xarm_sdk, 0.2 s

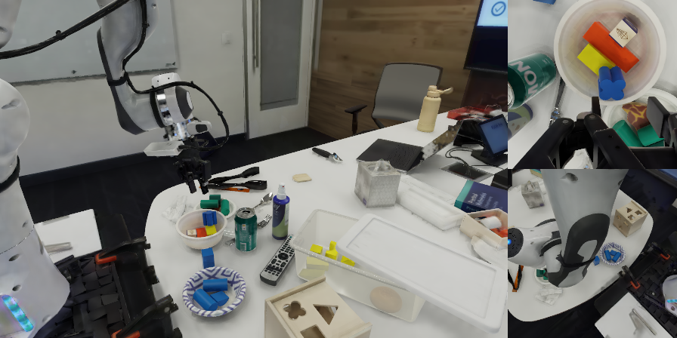R 429 291 147, 10 -24 -96, -39 88 -26, 50. Camera 142 -521 628, 46 77 -44, 86 -51 -1
arm.set_servo_cartesian([429.4, 291.2, 147.0, -164.8, -0.2, -156.2])
arm.set_gripper_position(479)

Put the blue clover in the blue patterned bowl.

arm.set_servo_cartesian([433.3, 285.3, 121.4, -164.9, 0.1, -156.9])
arm.set_gripper_position(482)
